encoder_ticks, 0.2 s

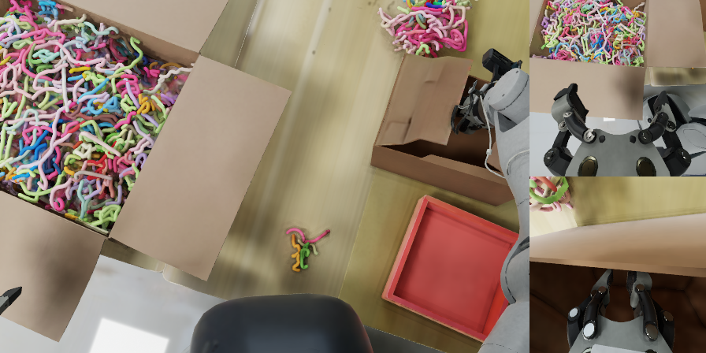R joints -10 -49 10 -37 13 22 61, 573 -423 93, 23 12 -96, -49 -84 -22, 24. L joints 122 -65 -164 -129 -3 -40 -82, 247 455 331, 75 -29 -60, -35 -94 2, 121. Camera 186 4 1259, 22 -1 -98, -2 -100 0
1933,1487,2161,1628,2190,2303,2746,24,3433,1309,178,585,2015,1598,1118,121

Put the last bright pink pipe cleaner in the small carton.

1936,1488,2160,1624,2189,2305,2748,24,3433,1309,178,585,2015,1598,1118,121
